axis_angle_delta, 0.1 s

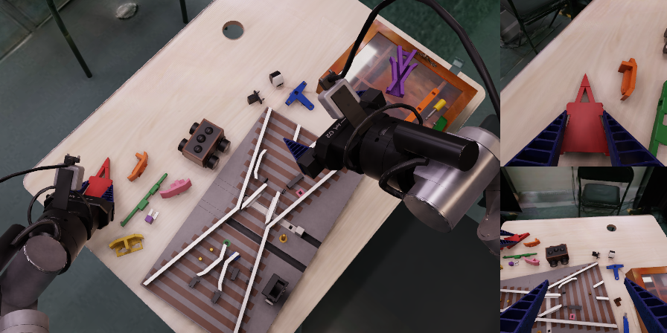R 437 -314 241, 78 22 -58, 29 -96 3, 103. L 591 53 19, 59 -49 -64, -64 -77 0, 47. Camera 169 -56 1024, 29 -16 -94, -48 -88 0

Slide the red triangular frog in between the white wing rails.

left position: 0.0 0.0 0.0; rotation: -0.31 -0.17 -0.94 0.1; gripper: 0.4
